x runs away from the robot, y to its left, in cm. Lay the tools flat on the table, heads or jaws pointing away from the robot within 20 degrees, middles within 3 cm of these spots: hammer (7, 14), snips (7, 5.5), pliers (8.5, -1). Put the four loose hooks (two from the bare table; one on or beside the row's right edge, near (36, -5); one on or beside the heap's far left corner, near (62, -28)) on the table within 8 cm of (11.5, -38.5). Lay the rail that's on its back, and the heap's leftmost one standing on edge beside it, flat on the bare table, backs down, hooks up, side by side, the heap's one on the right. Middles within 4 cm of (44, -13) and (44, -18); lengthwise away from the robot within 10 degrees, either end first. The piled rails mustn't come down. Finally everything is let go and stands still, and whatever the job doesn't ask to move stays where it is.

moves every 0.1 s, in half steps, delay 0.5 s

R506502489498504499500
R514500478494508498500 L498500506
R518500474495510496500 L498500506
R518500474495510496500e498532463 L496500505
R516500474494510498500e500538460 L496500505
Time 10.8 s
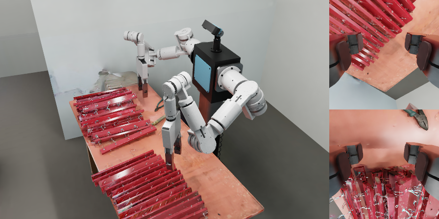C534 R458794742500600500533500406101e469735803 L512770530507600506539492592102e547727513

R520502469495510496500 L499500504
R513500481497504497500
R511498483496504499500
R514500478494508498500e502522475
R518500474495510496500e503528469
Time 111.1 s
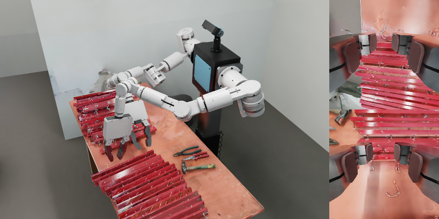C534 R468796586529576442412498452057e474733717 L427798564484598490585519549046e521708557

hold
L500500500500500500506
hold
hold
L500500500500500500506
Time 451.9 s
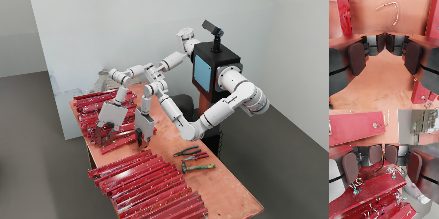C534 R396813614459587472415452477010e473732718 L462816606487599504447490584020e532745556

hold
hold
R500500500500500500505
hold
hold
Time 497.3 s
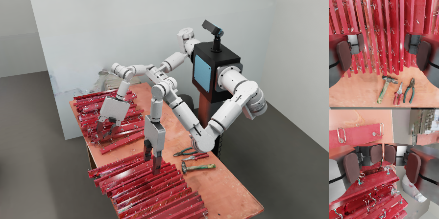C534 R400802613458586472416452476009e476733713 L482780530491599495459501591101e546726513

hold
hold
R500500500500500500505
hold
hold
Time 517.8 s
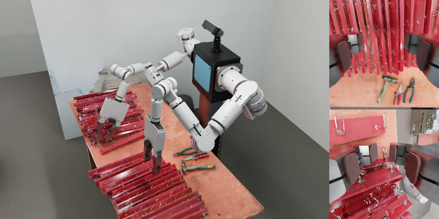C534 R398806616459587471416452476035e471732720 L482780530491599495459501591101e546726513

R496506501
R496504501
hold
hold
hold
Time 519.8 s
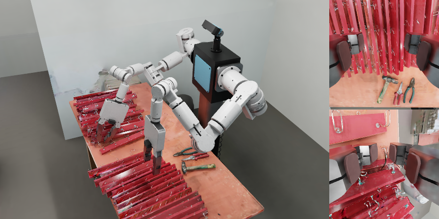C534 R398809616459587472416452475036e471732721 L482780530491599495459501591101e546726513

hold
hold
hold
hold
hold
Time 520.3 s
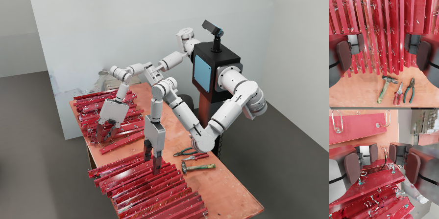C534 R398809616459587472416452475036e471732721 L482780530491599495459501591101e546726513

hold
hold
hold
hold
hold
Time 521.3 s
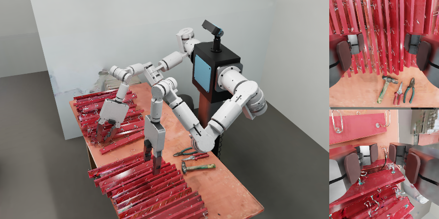C534 R398809616459587472416452475035e471732721 L482780530491599495459501591101e546726513

hold
hold
hold
hold
hold
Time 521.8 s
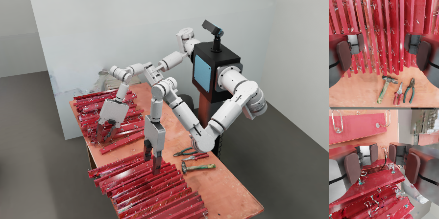C534 R398809616459587472416452475035e471732721 L482780530491599495459501591101e546726513

hold
hold
hold
hold
hold
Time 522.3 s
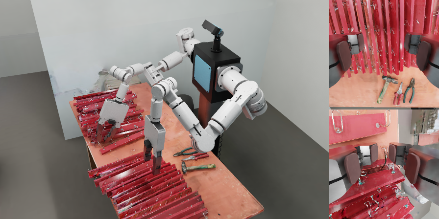C534 R398809616459587472416452475035e471732721 L482780530491599495459501591101e546726513

hold
hold
hold
hold
hold
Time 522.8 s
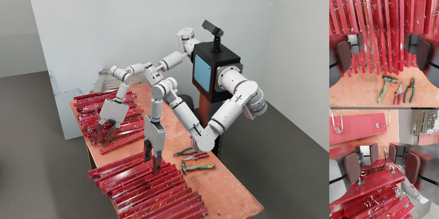C534 R398809616459587472416452475035e471732721 L482780530491599495459501591101e546726513

hold
hold
hold
hold
hold
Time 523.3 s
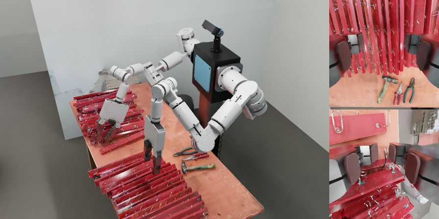C534 R398809616459587472416452475035e471732721 L482780530491599495459501591101e546726513

hold
hold
hold
hold
hold
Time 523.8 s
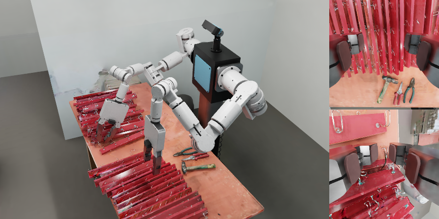C534 R398809616459587472416452475035e471732721 L482780530491599495459501591101e546726513

hold
hold
hold
hold
hold
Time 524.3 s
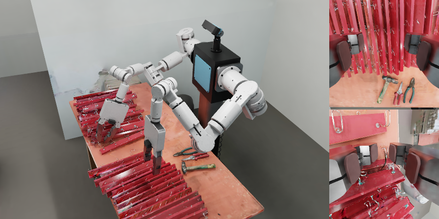C534 R398809616459587472416452475035e471732721 L482780530491599495459501591101e546726513

hold
hold
hold
hold
hold
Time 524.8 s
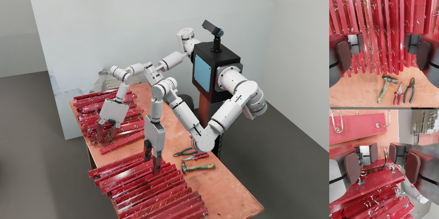C534 R398809616459587472416452475035e471732721 L482780530491599495459501591101e546726513

hold
hold
hold
hold
hold
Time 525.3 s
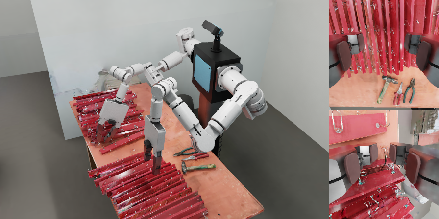C534 R398809616459587472416452475035e471732721 L482780530491599495459501591101e546726513

hold
hold
hold
hold
hold
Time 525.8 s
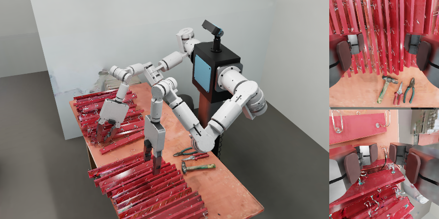C534 R398809616459587472416452475035e471732721 L482780530491599495459501591101e546726513

hold
hold
hold
hold
hold
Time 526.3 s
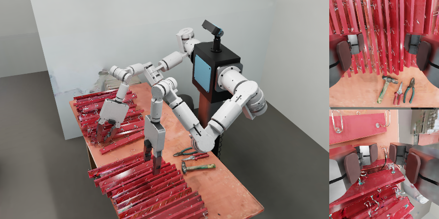C534 R398809616459587472416452475035e471732721 L482780530491599495459501591101e546726513

hold
hold
hold
hold
hold
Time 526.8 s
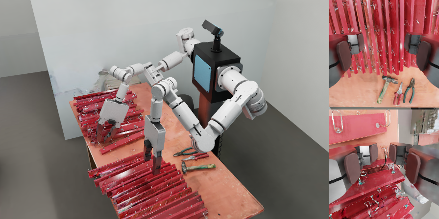C534 R398809616459587472416452475036e471732721 L482780530491599495459501591101e546726513

hold
hold
hold
hold
hold
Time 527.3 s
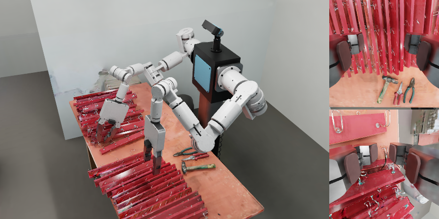C534 R398809616459587472416452475036e471732721 L482780530491599495459501591101e546726513

hold
hold
hold
hold
hold
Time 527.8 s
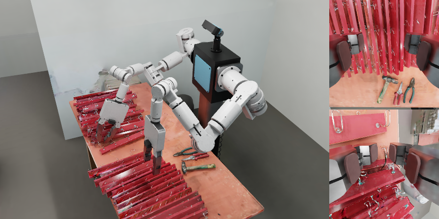C534 R398809616459587472416452475036e471732721 L482780530491599495459501591101e546726513

hold
hold
hold
hold
hold
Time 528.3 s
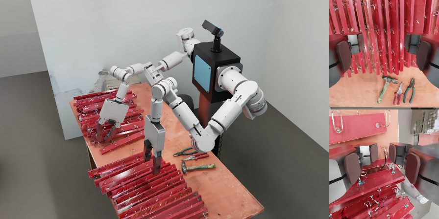C534 R398809616459587472416452475036e471732721 L482780530491599495459501591101e546726513

hold
hold
hold
hold
hold
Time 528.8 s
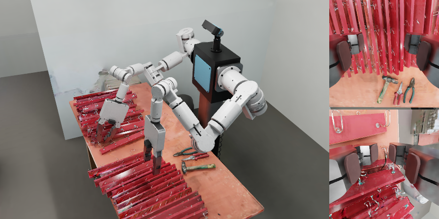C534 R398809616459587472416452475035e471732721 L482780530491599495459501591101e546726513

hold
hold
hold
hold
hold
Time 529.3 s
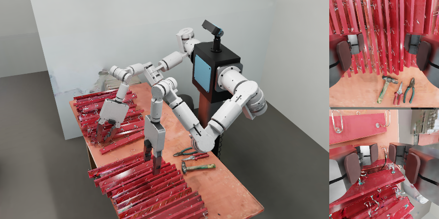C534 R398809616459587472416452475035e471732721 L482780530491599495459501591101e546726513

hold
hold
hold
R498502499
R494504500
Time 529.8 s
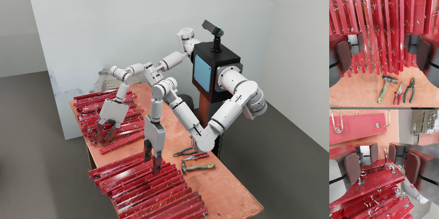C534 R398809616459587472416452475035e471732721 L482780530491599495459501591101e546726513

R492504499
R494504498
hold
R498502499
R496504499
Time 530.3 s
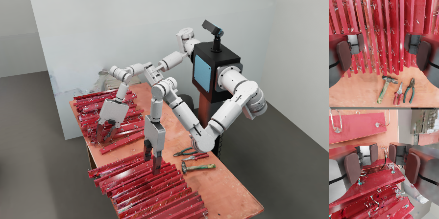C534 R397809617459587472416452475035e471732721 L482780530491599495459501591101e546726513

R496504499
R498504499
R498504499
R496504499
R498504499500500500496
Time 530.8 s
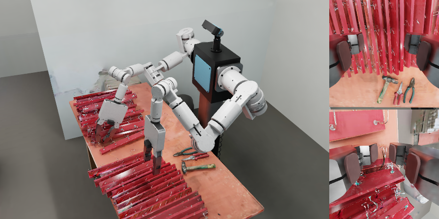C534 R396810617459587472416452475035e471732720 L482780530491599495459501591101e546726513

R498504499500500500495
R498504499
R498504499
R498504499
R498504499
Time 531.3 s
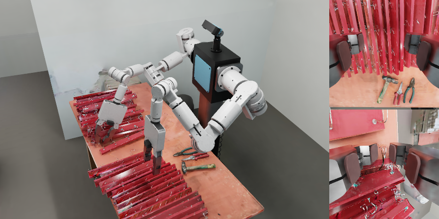C534 R395811617459587472416452475030e472732720 L482780530491599495459501591101e546726513

R498504499
R498504499
hold
hold
hold
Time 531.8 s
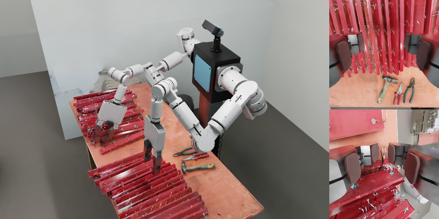C534 R394812616459587472416452476029e472732720 L482780530491599495459501591101e546726513

hold
hold
hold
hold
hold
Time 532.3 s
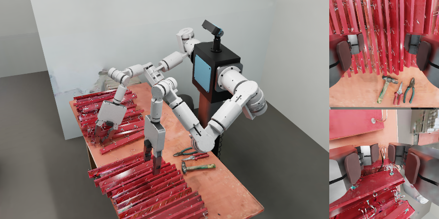C534 R394812616459587472416452476030e472732719 L482780530491599495459501591101e546726513

hold
hold
hold
hold
hold
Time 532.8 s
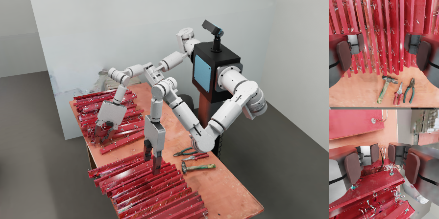C534 R394812616459587472416452476031e472732719 L482780530491599495459501591101e546726513

hold
hold
hold
hold
hold
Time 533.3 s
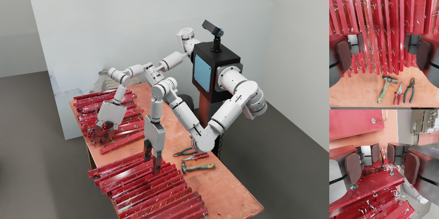C534 R394812616459587472416452476029e472732719 L482780530491599495459501591101e546726513

hold
hold
hold
hold
hold
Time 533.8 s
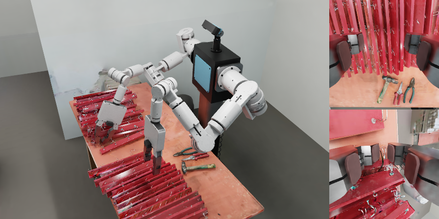C534 R394812616459587472416452476029e472732719 L482780530491599495459501591101e546726513

hold
hold
hold
hold
hold
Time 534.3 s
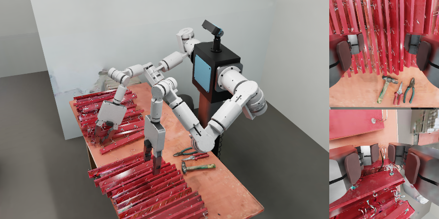C534 R394812616459587472416452476029e472732719 L482780530491599495459501591101e546726513

hold
hold
hold
hold
hold
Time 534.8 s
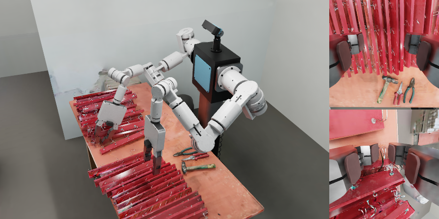C534 R394812616459587472416452475031e472732719 L482780530491599495459501591101e546726513

hold
hold
hold
hold
hold
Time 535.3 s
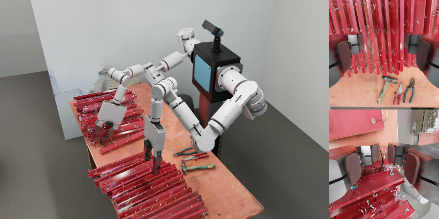C534 R394812616459587472416452475030e472732719 L482780530491599495459501591101e546726513

hold
hold
hold
hold
hold
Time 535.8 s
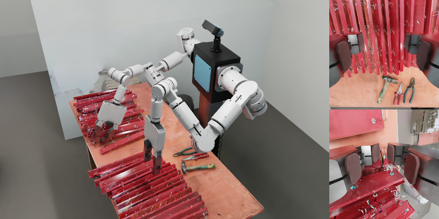C534 R394812616459587472416452475029e472732719 L482780530491599495459501591101e546726513

hold
hold
hold
hold
hold
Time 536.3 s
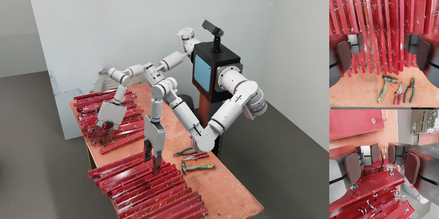C534 R394812616459587472416452475028e472732719 L482780530491599495459501591101e546726513

hold
hold
hold
hold
hold
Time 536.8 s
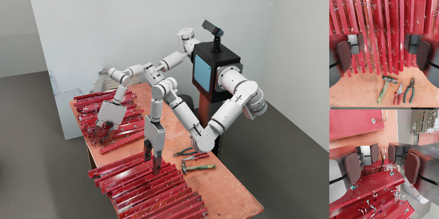C534 R394812616459587472416452475030e472732719 L482780530491599495459501591101e546726513

hold
hold
hold
hold
hold
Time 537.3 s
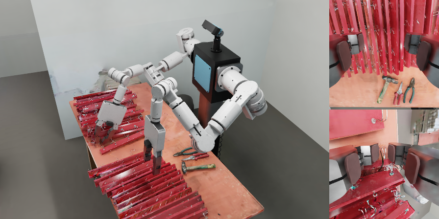C534 R394812616459587472416452475031e472732719 L482780530491599495459501591101e546726513

hold
hold
hold
hold
hold
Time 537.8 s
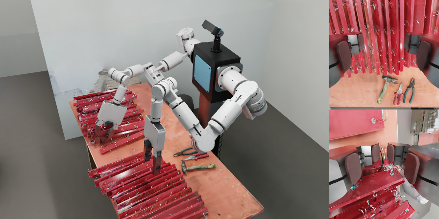C534 R394812616459587472416452475029e472732719 L482780530491599495459501591101e546726513

hold
hold
hold
hold
hold
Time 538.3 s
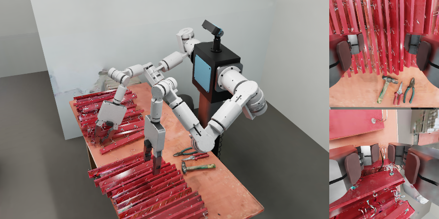C534 R394812616459587472416452475029e472732719 L482780530491599495459501591101e546726513

hold
hold
hold
hold
hold
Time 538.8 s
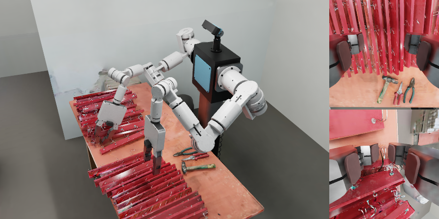C534 R394812616459587472416452475029e472732719 L482780530491599495459501591101e546726513

hold
hold
hold
hold
hold
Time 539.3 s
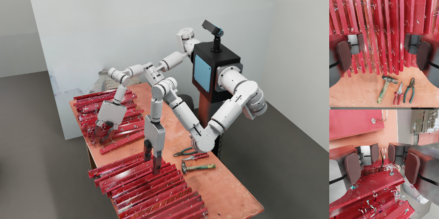C534 R394812616459587472416452475031e472732719 L482780530491599495459501591101e546726513

hold
hold
hold
hold
hold
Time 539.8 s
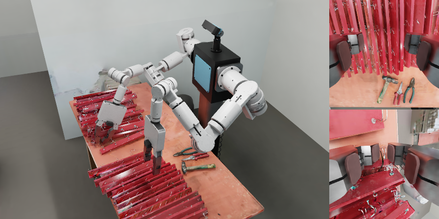C534 R394812616459587472416452475029e472732719 L482780530491599495459501591101e546726513

hold
hold
hold
hold
hold
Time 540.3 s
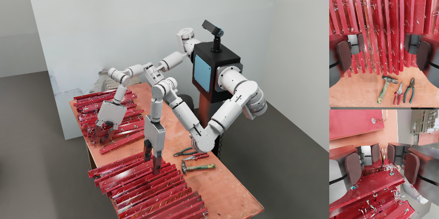C534 R394812616459587472416452475029e472732719 L482780530491599495459501591101e546726513

hold
hold
hold
hold
hold
